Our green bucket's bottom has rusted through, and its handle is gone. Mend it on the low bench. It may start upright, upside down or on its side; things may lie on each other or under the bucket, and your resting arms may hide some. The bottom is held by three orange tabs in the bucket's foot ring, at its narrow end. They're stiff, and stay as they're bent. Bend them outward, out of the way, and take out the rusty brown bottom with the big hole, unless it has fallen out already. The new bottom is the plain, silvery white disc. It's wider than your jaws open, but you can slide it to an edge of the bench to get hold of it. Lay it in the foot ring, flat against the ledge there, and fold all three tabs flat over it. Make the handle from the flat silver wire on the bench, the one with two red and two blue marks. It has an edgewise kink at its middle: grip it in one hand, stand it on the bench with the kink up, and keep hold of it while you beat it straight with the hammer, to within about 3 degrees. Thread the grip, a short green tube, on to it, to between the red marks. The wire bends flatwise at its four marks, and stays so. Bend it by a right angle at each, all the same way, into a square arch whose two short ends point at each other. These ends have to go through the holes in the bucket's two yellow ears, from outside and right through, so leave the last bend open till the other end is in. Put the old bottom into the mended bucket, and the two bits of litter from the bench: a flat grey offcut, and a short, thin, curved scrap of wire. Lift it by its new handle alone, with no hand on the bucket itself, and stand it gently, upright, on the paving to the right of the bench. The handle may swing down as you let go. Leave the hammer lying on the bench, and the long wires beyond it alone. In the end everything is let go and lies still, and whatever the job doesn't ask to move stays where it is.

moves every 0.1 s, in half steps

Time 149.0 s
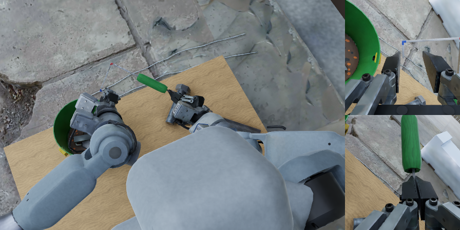C569 R500781378445539574545440565003e630731317 L454775374480566572544440567028e401741262

R509482522505476487498 L527492501493492468500
R505480521505476487498 L526492503493492468500
R505482521503476486498 L521490506495492466500
R506480525505476487498 L521490507496492464500
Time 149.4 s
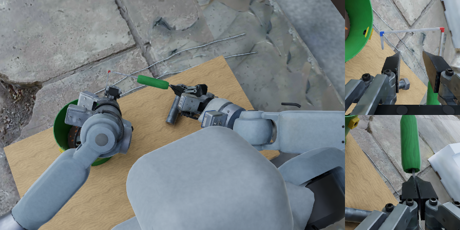C569 R501779381436544563526435572003e634717322 L461774374494573568525435572028e403744262

R506480525505476487498 L514490509498492465500
R504482525505476485498 L514490509500492466500
R501482526505476485498 L512492509500492466500
R501482526505476487498 L511490510500492466500
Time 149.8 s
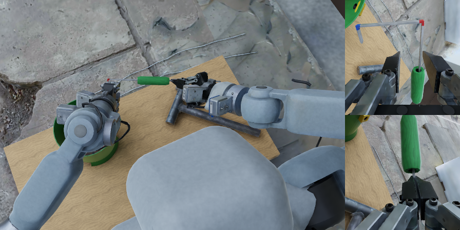C569 R502776385431551552505432573003e636708325 L465772376510574567505433574028e406747258

R501482526504480489498 L505490510502494471500
R502484524503484491498 L501492509503494475500
R498486516505488493498 L500498506500496481500e522524480
R499490515504492495498 L501498504500496487500e522522487
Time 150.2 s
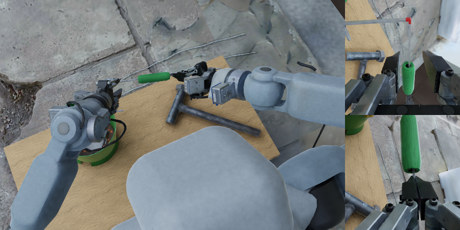C569 R502774388429556543490431572003e636706327 L467769378521570568489432573028e409752254

R498494506 L500500500500498494500
R498494506
R497496501
R497496501
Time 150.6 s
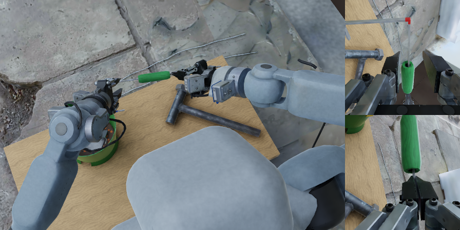C569 R502774389429556543489431572003e636706327 L467769378522569568487432573028e410753253

R497496501
R497496501
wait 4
L499514515501500498496
L497526525
